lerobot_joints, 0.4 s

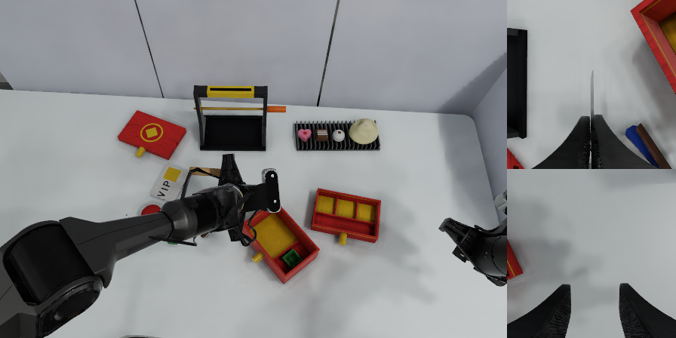R joints -22 72 -44 4 48 11, 247 -394 146, 29 -5 -96, -58 -81 -13, 35. L joints -47 120 -78 43 32 6, 388 12 66, 54 -7 -84, -84 -13 -52, 2. Camera 11 -37 827, 50 2 -87, 5 -100 0
{"right_j1.pos": -22.1, "right_j2.pos": 72.0, "right_j3.pos": -44.3, "right_j4.pos": 4.2, "right_j5.pos": 48.5, "right_j6.pos": 11.4, "right_grip.pos": 35, "left_j1.pos": -46.7, "left_j2.pos": 119.7, "left_j3.pos": -77.6, "left_j4.pos": 42.8, "left_j5.pos": 32.3, "left_j6.pos": 6.3, "left_grip.pos": 2}

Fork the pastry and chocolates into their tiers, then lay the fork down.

{"right_j1.pos": -14.4, "right_j2.pos": 78.2, "right_j3.pos": -48.8, "right_j4.pos": 13.0, "right_j5.pos": 50.9, "right_j6.pos": 24.4, "right_grip.pos": 35, "left_j1.pos": -48.0, "left_j2.pos": 114.5, "left_j3.pos": -70.4, "left_j4.pos": 48.6, "left_j5.pos": 32.0, "left_j6.pos": 14.5, "left_grip.pos": 0}
